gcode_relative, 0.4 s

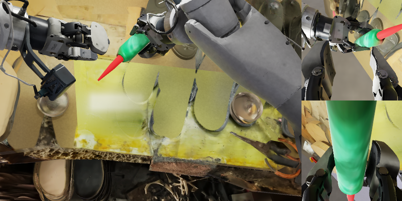R 576 -70 188, 30 46 -84, -58 -61 -54, 42. L 484 18 295, 5 -88 -47, -8 47 -88, 49. Camera 144 -15 870, 37 -11 -92, -3 -99 10

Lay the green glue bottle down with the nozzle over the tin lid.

T1 G91 G1 X-19.8 Y39.4 Z-74.6 A-13.1 B8.7 C-19.0 S0.0
T2 G91 G1 X-4.6 Y61.4 Z-6.7 A-7.3 B13.8 C18.8 S49.9
